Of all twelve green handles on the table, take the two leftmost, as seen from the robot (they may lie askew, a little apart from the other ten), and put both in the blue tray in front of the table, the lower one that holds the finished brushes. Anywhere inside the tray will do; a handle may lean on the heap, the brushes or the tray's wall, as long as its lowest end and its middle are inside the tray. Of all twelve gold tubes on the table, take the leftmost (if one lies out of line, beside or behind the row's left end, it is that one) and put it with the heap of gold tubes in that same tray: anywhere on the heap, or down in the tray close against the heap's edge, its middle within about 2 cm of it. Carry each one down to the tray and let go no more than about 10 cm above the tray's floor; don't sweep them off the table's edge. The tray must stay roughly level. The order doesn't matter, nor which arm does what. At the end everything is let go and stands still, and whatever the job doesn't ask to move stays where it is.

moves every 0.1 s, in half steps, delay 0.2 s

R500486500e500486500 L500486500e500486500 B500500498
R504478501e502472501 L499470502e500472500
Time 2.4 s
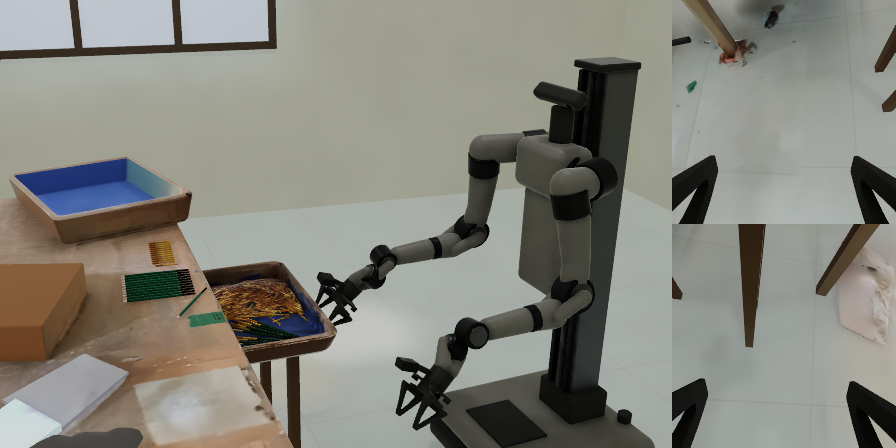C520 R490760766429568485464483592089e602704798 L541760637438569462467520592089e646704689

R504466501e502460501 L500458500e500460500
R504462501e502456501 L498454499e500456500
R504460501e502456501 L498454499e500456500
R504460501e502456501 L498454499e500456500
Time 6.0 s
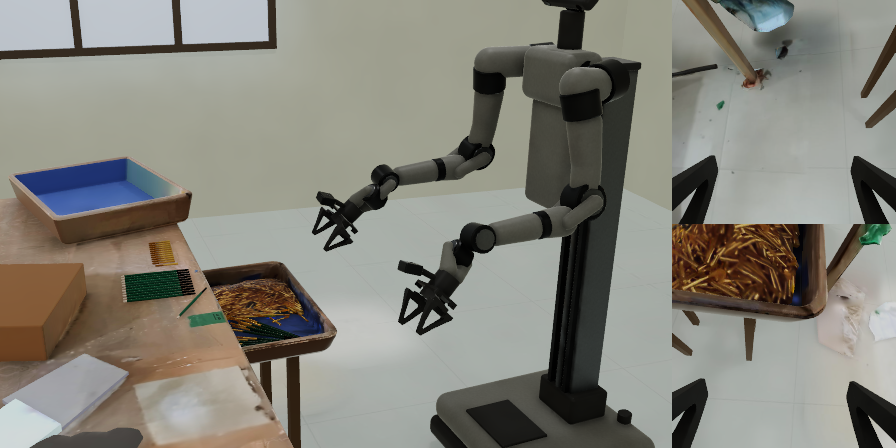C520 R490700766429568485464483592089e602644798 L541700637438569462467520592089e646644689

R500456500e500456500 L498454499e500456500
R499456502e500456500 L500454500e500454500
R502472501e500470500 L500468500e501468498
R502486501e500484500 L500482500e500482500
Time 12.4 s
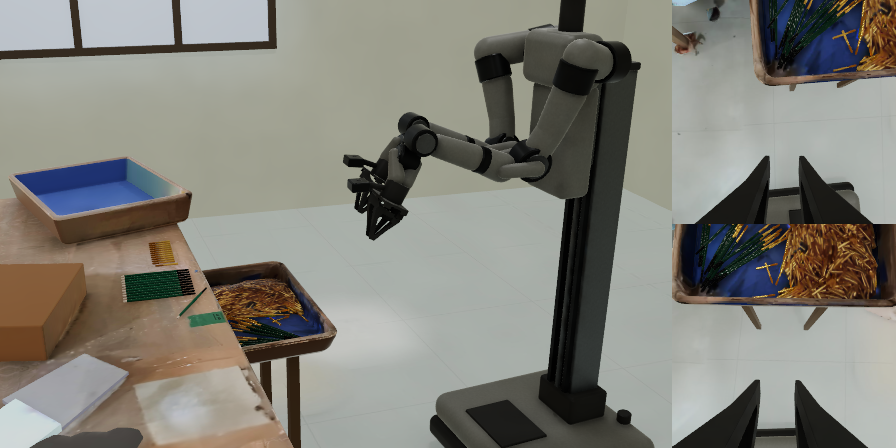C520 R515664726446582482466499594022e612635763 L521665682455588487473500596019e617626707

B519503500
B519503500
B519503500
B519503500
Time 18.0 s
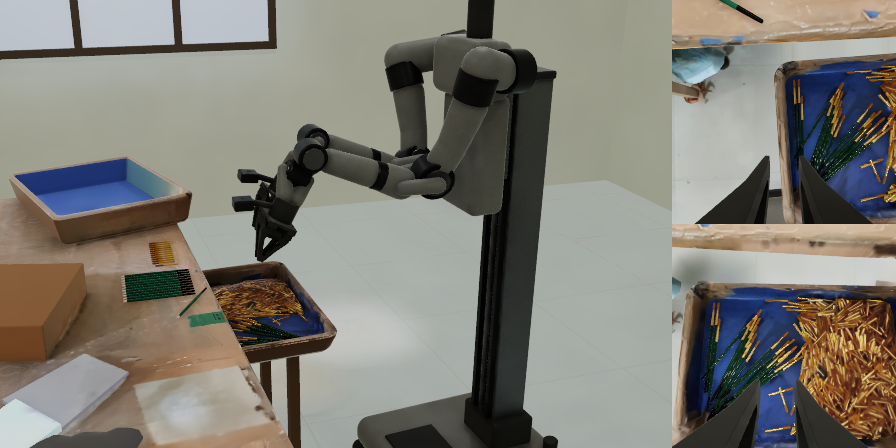C520 R454664693446582482466499594022e550635731 L459665649455588487473500596019e555626675

B519503500
B519503500
B519504500
B519504500
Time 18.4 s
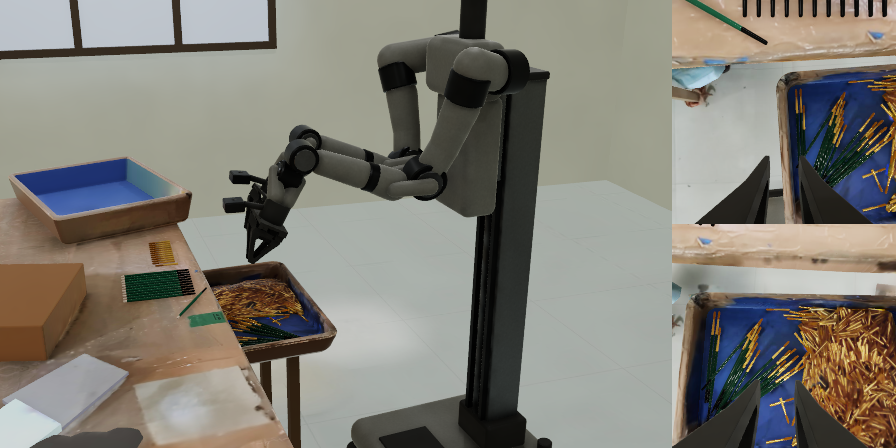C520 R449664691446582482466499594022e546635729 L455665647455588487473500596019e550626673

B519504500
B519503500
B519503500
B519503500
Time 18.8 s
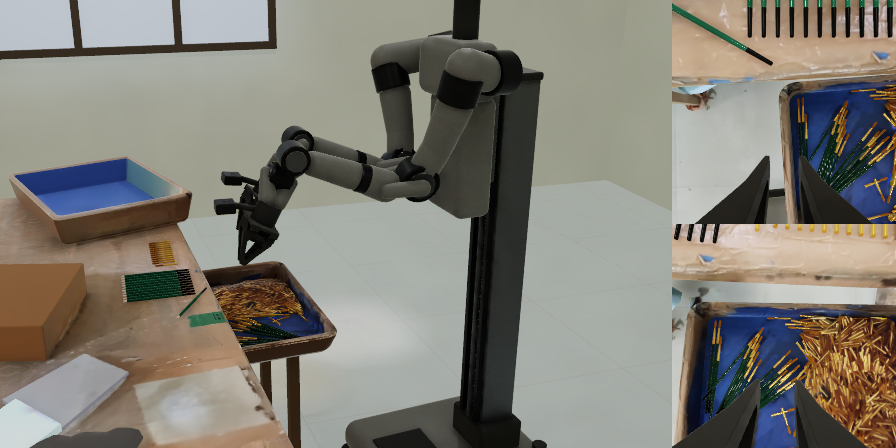C520 R445664688446582482466499594022e541635726 L450665644455588487473500596019e546626670

B519503500
B519503500
B519503500
B520503500
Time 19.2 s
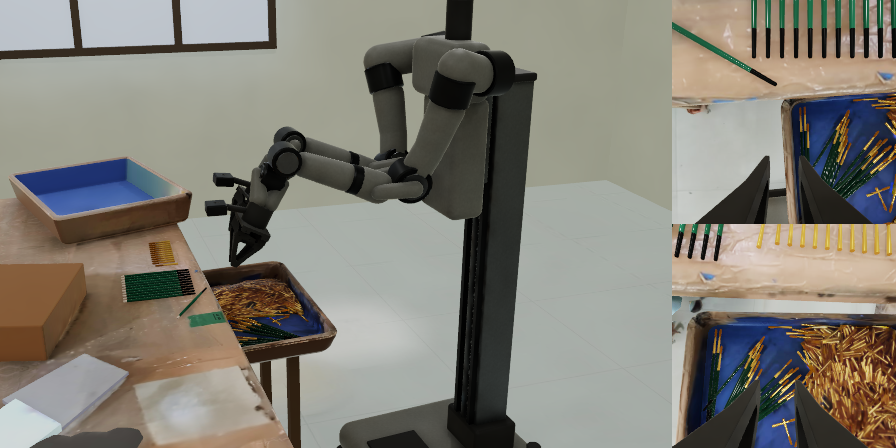C520 R440664686446582482466499594022e537635724 L446665642455588487473500596019e542626668

B520503500
B520503500
B519503500
B519503500
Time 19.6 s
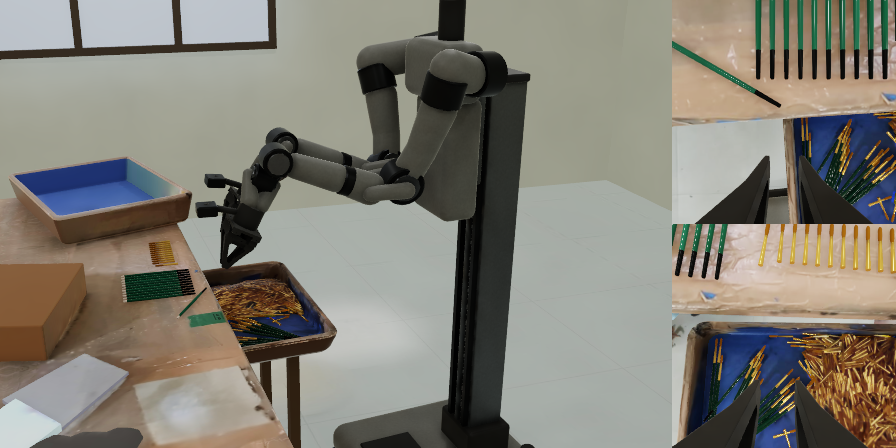C520 R436664684446582482466499594022e532635722 L442665640455588487473500596019e537626665

B519503500
B519503500
B519503500
B519503500
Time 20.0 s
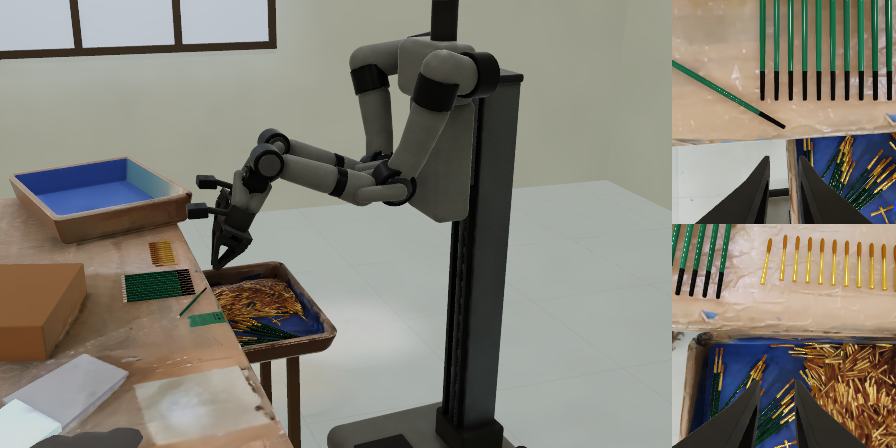C520 R431664682446582482466499594022e528635719 L437665638455588487473500596019e533626663

B519503500
B519503500
B519503500
B519503500
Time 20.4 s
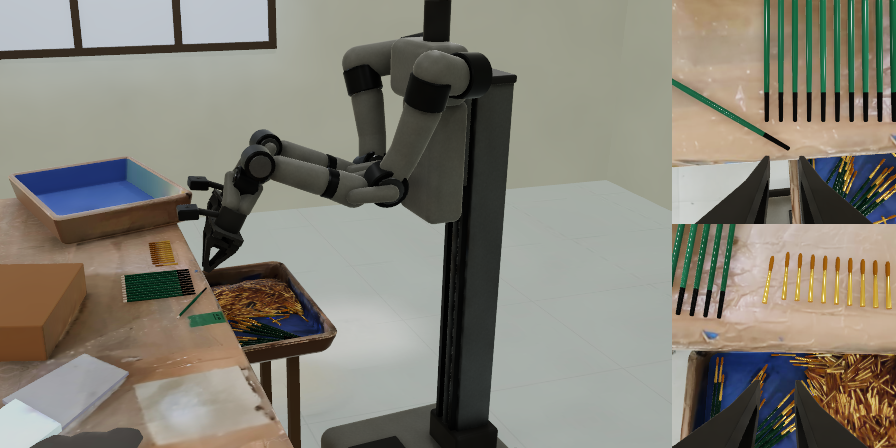C520 R427664679446582482466499594022e523635717 L433665635455588487473500596019e528626661

B519503500
B519504500
B519504500
B519504500
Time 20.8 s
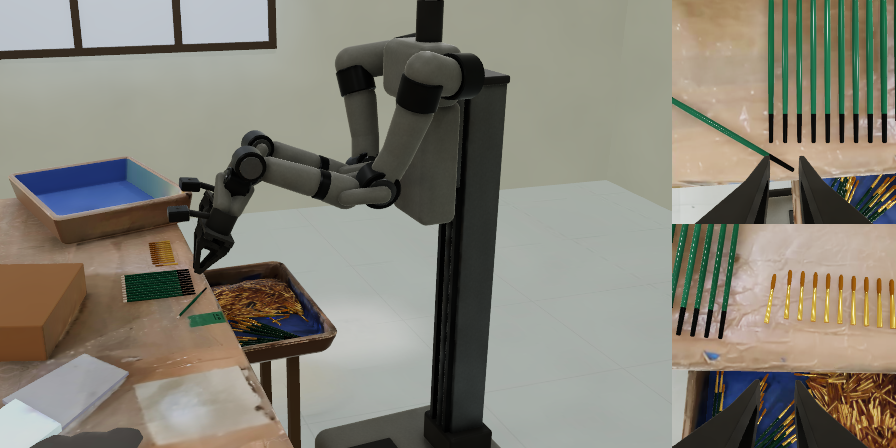C520 R423664677446582482466499594022e519635715 L428665633455588487473500596019e524626659

B520503500
B520503500
B520503500
B519503500
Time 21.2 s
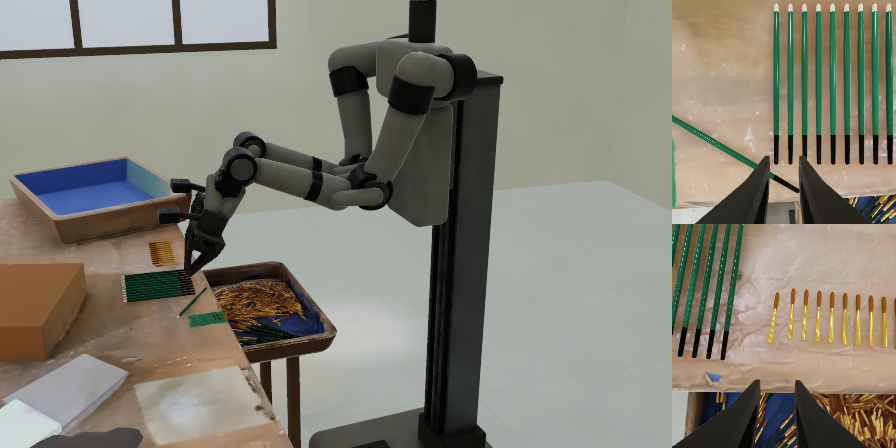C520 R418664675446582482466499594022e515635712 L424665630455588487473500596019e520626656

B514502500
B509502500
hold
hold
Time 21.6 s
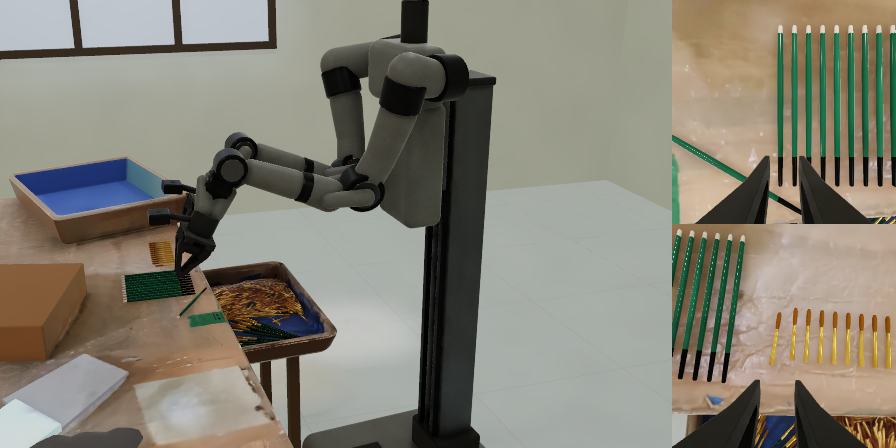C520 R414664672446582482466499594022e511635710 L420665628455588487473500596019e516626654

hold
hold
R495512496499500497500 L490510494
R491520490 L481522488
R490526487 L477522487501498498500
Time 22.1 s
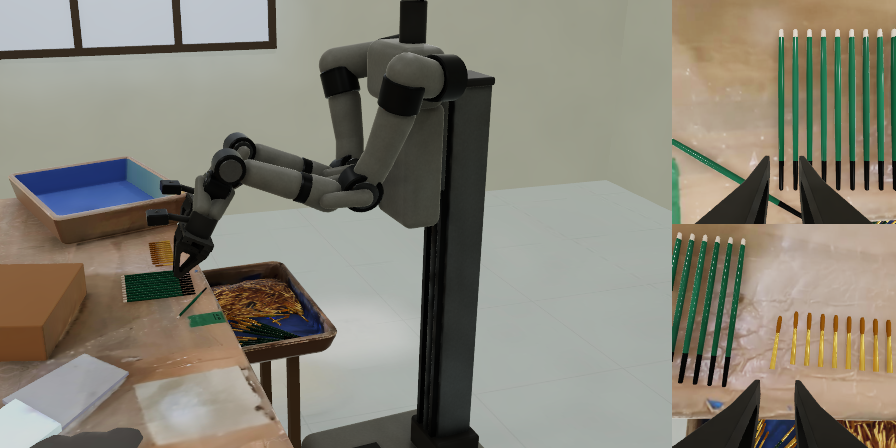C520 R414664672446582482466499594022e510634710 L419666628455588487473500596019e515626654

R492512493 L487510490
R491506496500502500500 L485502494
R489508496e501490481 L487506490
R490510494e501490481 L489510489
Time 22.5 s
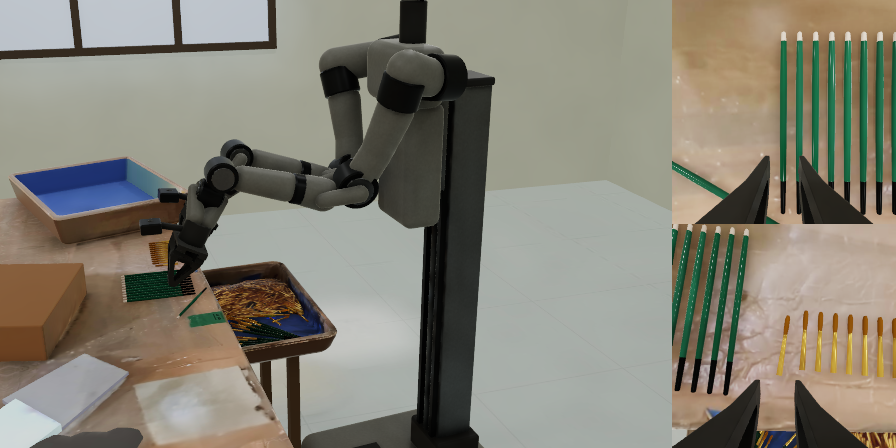C520 R413668670447583481466500594022e510634708 L416670627456589487473500596019e512623653

R494508493 L489508489
R497514497 L488508493
R496516499 L488506491
R496514499 L490506492
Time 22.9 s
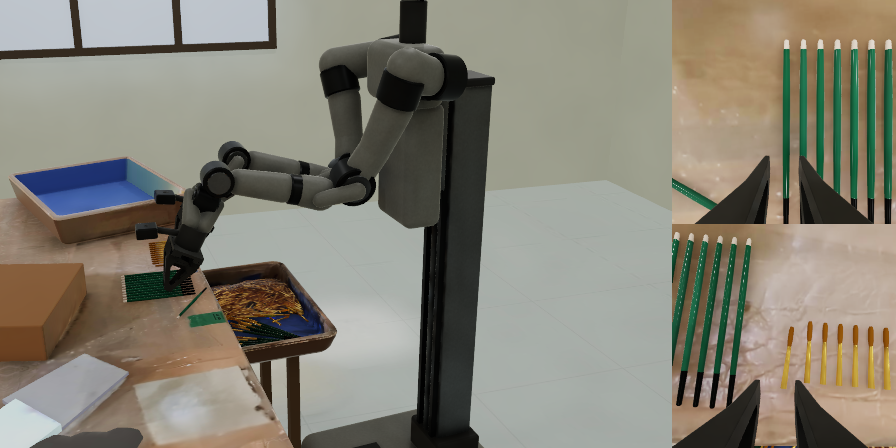C520 R411669668447583481467500594022e509633706 L414672625456589487473500596019e510622652

R497506501 L494502493
R497502503 L497498497
R497502503
R499502504
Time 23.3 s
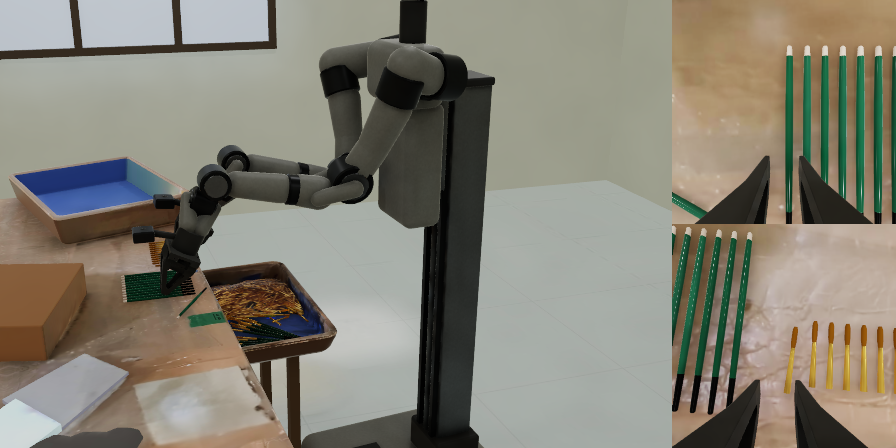C520 R411671668447583481467500594022e509632705 L413673625456589487473500596019e509621652

R499502504 L497498497
R499500504 L497498497
R499500504
R499500504
R499500504
R499502504
hold
